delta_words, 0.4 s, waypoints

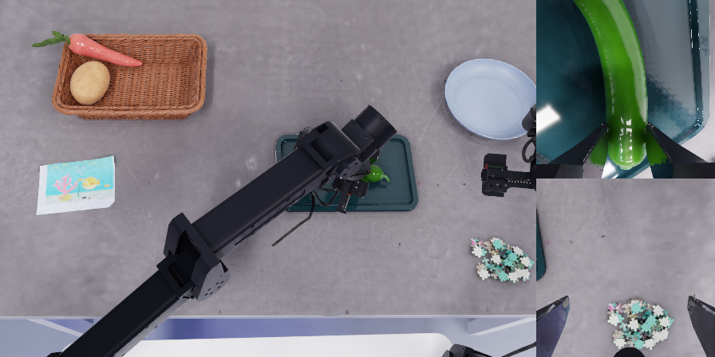R 406 669 297, 14 94 32, 99 -10 -14, 88. L 194 820 391, 39 88 29, 30 -42 86, 27. Camera 848, 1 91 41, 100 -1 0

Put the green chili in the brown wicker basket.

R right 0 L left 2 up 13 near 1 tipaway 1 tipright 1 close 10
